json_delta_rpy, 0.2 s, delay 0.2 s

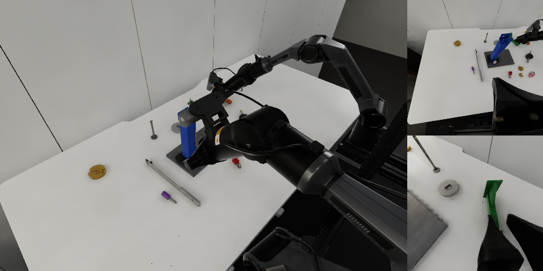R 557 -116 44, 57 43 -70, 61 -79 1, 29. L 222 257 292, 65 -9 -76, -11 -99 3, 0. Camera -30 517 686, 50 -52 -69, -72 -69 0

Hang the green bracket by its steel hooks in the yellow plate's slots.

{"right": {"position": {"x": 0.2, "y": -1.5, "z": 0.3}, "grip": 0.30}}
